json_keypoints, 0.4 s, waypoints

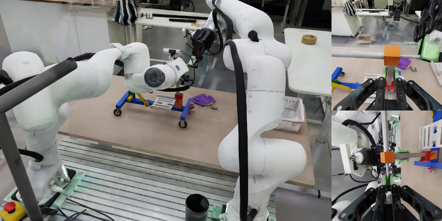R 427 -95 290, -83 26 -50, 52 1 -85, 6. L 416 -38 226, 91 -1 -42, 0 -100 2, 15. Camera -731 -326 829, 80 24 -55, 29 -96 0
{"right": {"points": [526.5, -126.0, 350.2, 420.4, -95.2, 301.5, 434.1, -94.9, 279.0]}, "left": {"points": [307.7, -36.8, 276.7, 416.3, -55.2, 226.1, 416.4, -20.5, 225.5]}}

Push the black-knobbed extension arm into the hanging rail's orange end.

{"right": {"points": [526.7, -115.5, 349.8, 421.9, -85.1, 298.9, 432.5, -84.9, 281.4]}, "left": {"points": [307.8, -37.0, 276.0, 416.4, -48.1, 225.0, 416.4, -28.1, 224.7]}}
